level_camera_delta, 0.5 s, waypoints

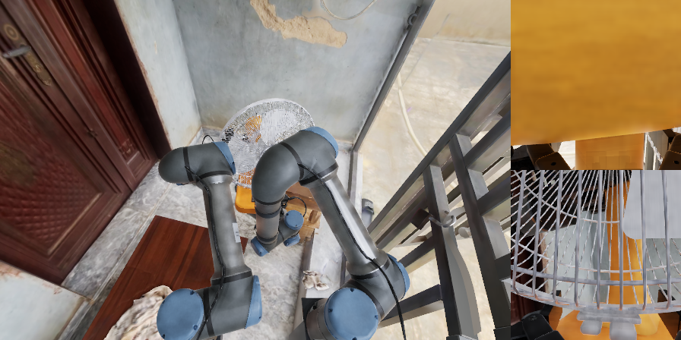R 41 953 704, -37 -12 92, 92 6 38, 82. L 46 820 844, 98 -15 11, 10 -6 -99, 78. Camera 1153, 0 77 63, 100 0 0

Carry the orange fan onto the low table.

R478507491501494500500 L471503491501494500499
